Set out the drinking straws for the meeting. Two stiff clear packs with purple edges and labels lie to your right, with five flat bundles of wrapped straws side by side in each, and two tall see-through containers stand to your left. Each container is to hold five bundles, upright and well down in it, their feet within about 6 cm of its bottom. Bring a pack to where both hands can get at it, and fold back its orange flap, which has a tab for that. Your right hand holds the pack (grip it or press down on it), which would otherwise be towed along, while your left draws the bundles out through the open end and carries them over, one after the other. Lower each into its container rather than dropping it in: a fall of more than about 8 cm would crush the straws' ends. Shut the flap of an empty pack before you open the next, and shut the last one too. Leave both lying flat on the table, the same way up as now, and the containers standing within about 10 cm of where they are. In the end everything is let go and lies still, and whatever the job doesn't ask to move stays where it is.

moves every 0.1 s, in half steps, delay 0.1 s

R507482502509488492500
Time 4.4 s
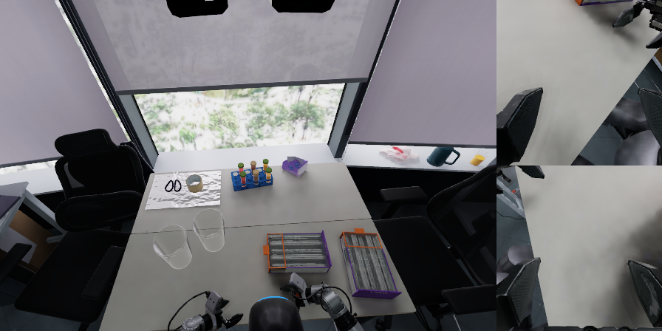C546 R520751310415551508534544583080e577723268 L480747302574550544566455440080e441716239

R511464503516476485500
R514450503524468478495
R514450501524466478495
R517450501524466478493
R518450502524466478500
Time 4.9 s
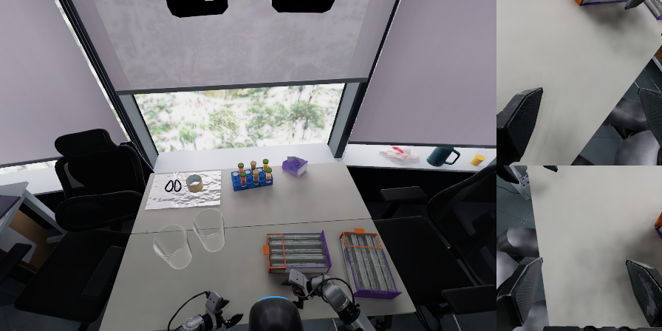C546 R522742311420561500522528594075e581717275 L480747302574550544566455440080e441716239

R517450504522468477495
R518450505522468477500
R520454507522468477495
R522458510524468478500
R526466517524468478500
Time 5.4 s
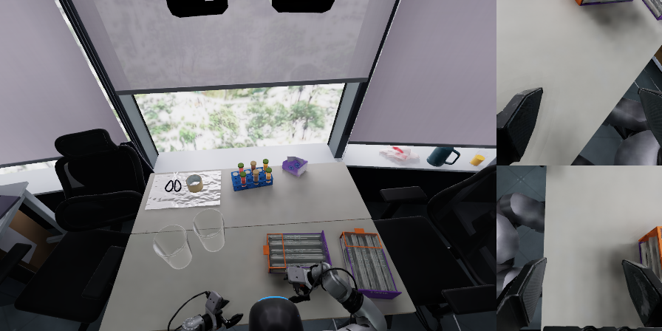C546 R526732312433573493499509600068e584706283 L480747302574550544566455440080e441716239

R533472524524468478500
R539484534525470477495
R543492542527470479495
R546498547527468479495e501462507
R549498550528468477500e500462508
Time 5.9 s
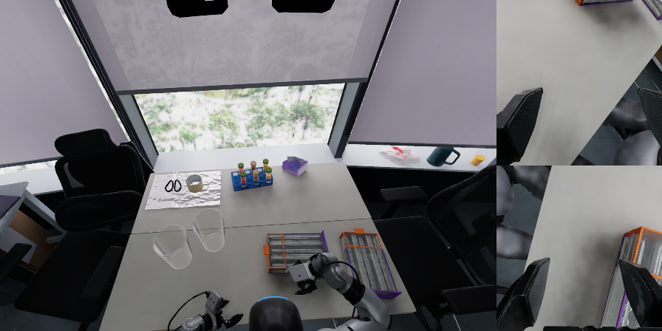C546 R532727316447584491473494596062e584698287 L480747302574550544566455440080e441716239

R550500549527468476500
R549504548525468477500
R550500552527468479500
R550498552529468479500e494480511
R550496552529468479494e494474511
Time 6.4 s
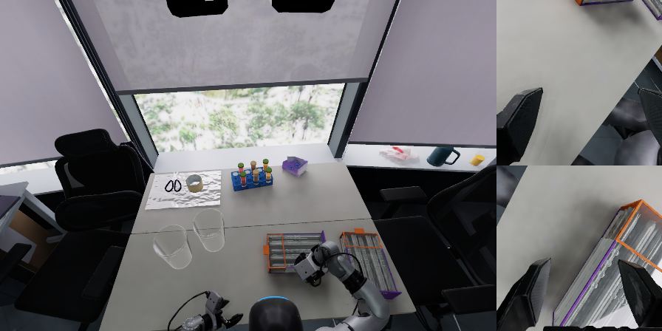C546 R542729326463593495448484584060e583694290 L480747302574550544566455440080e441716239

R550496549528468477494
R547500549527468479494
R549498550527468479500
R550494552528468477500
R550492552528468477500e489476515
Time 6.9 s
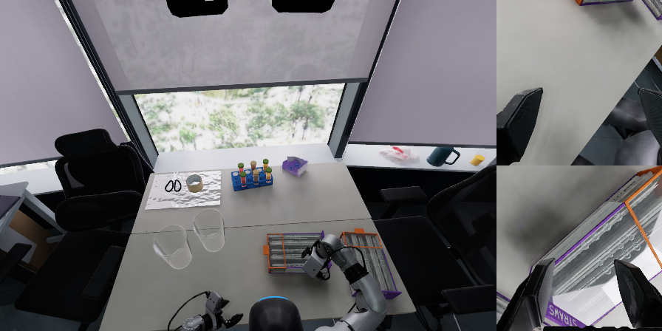C546 R551730335478597506426480564053e582691293 L480747302574550544566455440080e441716239

R550492549529468479495e491472514
R550496546527468479495
R552500545524468478495
R549494550527468479500
R550490549528468477500
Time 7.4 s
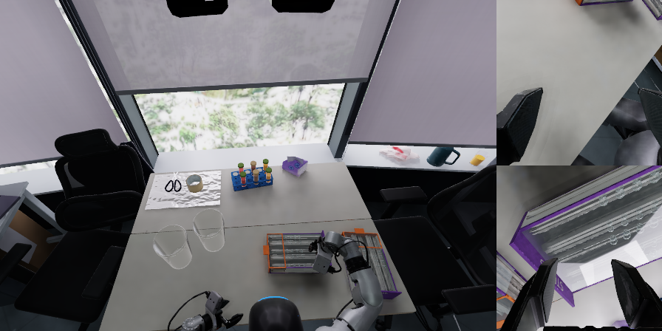C546 R561730345491598520409484539047e579689296 L480747302574550544566455440080e441716239

R550490549529468479500
R535488533519480485500
R534490529518482487500
R527488530517482490500
R530488533518482487500
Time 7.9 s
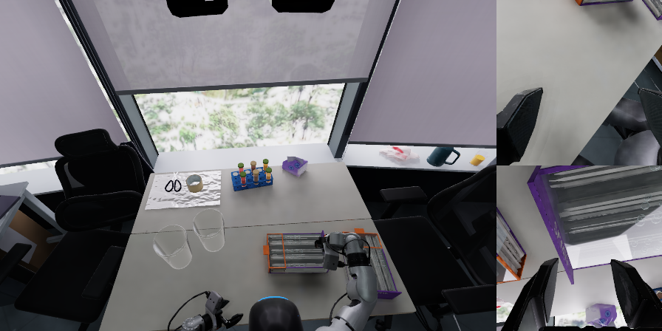C546 R568731352497594533402491518047e576688299 L480747302574550544566455440080e441716239

R522486524513490491500
R520488519512492492494
R515488519512490495494e502480496
R519486521512490492500e502478496
R520490519510492491500
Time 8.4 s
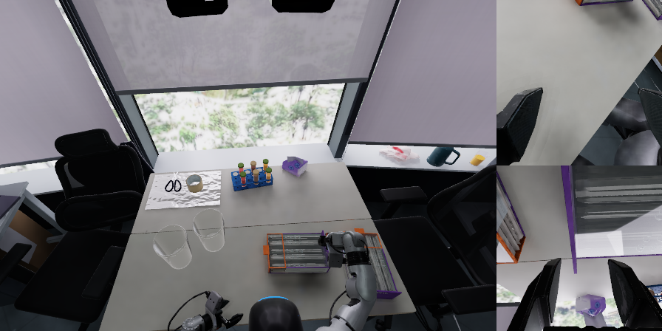C546 R572731356498592539400495507041e576687299 L480747302574550544566455440080e441716239

R519494518509492492500
R520488519512494492500
R516486518512496495500
R512486513509498498500
R508488509507500499500
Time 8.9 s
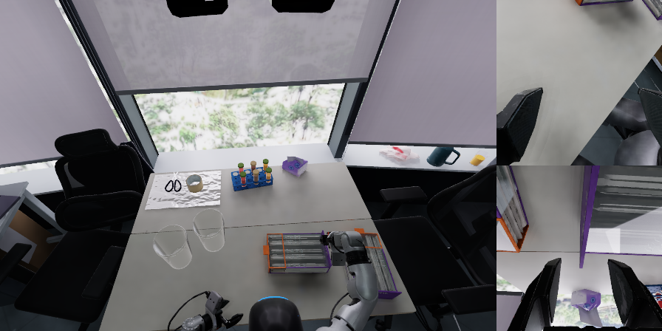C546 R574731358500590543400500500041e576685299 L480747302574550544566455440080e441716239

R508488506
R504486507
R504486507
R503488506
R503492506
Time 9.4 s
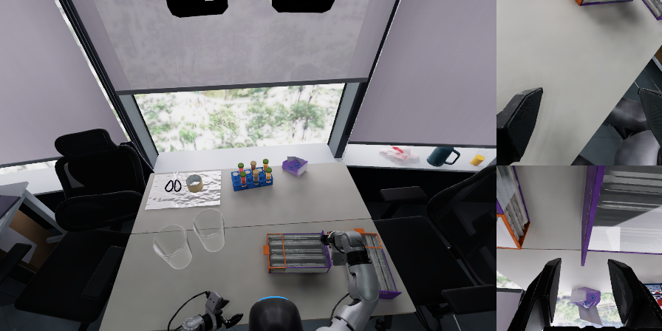C546 R575730359500589545400501500041e576685299 L480747302574550544566455440080e441716239

R500496503
R501496501
hold
hold
hold
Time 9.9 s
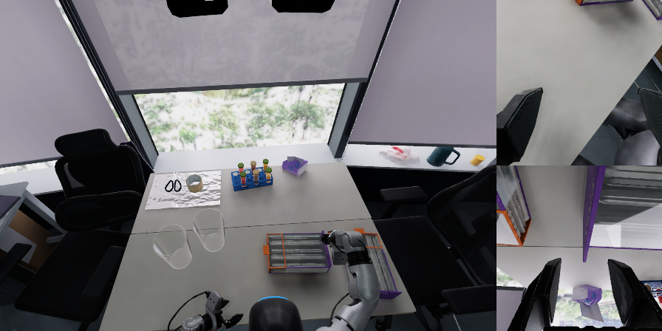C546 R575730359501589546400500500041e576685299 L480747302574550544566455440080e440715240

hold
R499514501 L497474503501512510500
R498528504 L493450507505522520500
R497540506 L491430508506532527500
R494546505 L491428508506530527500
R497546506 L498438510504530526500
R497546506 L505450512504530526500
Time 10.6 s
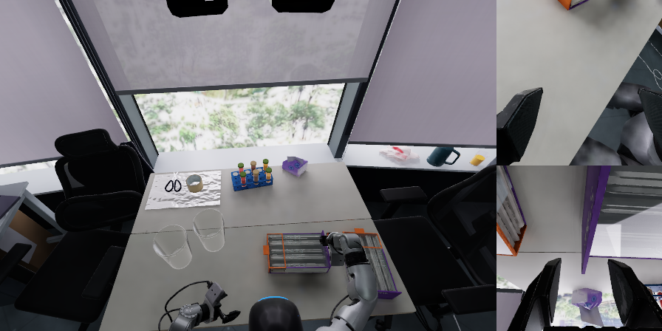C546 R575735360500589546400500500041e576688299 L479736304572561532560467427080e433709249

R500532503499502499460 L516470518504530526495
R501518499499502499460 L524488521503530527495e483438583
R494504470497500500473 L530506521499528525492e493442585
R486498440497498500493 L533514521499526525495
R482498441 L526516514497516514500
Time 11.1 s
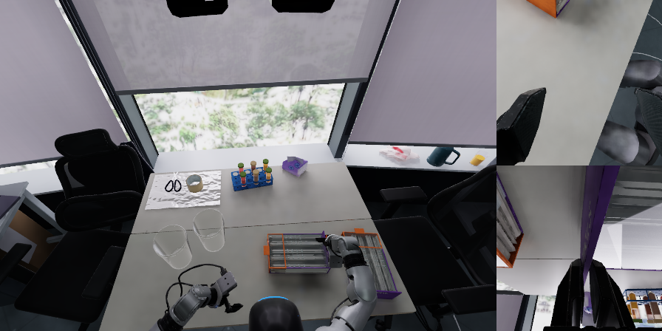C546 R575739359502588547400501502004e577690297 L484730309565574519544484411073e429698268

R468498438497492503500 L521522511493516520495
R465500432498492504500 L522520515496518522495
R473500441498492504496 L516512521500516521500
R469498439500492503496 L510520520500514524495
R469500436500494503496 L514516528503516524500
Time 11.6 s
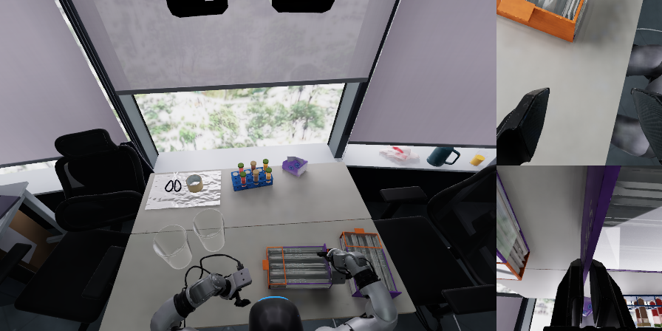C546 R572739345501589546400501499005e586689285 L491732311557582508530488405067e433697284

R479498441 L519508526505516520500
R473502449500494503496 L510510526503512521495e529472544
R477506454500494503496 L510506526505510517500e525468537
R482508454 L516502526505512514500
R483508461 L516504521502510511500
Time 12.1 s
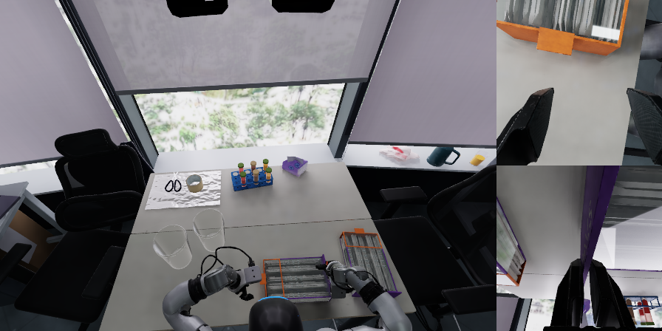C546 R569739334500589546400501496005e588684277 L496734314546589502517494402061e440694295

R487508471 L509498522505506509500
R494506481 L507498523507506510495
R498506489 L509496524508506509500
R500506492 L513494526508508509500e522470521
R502508493 L512494525508506509500e520468517
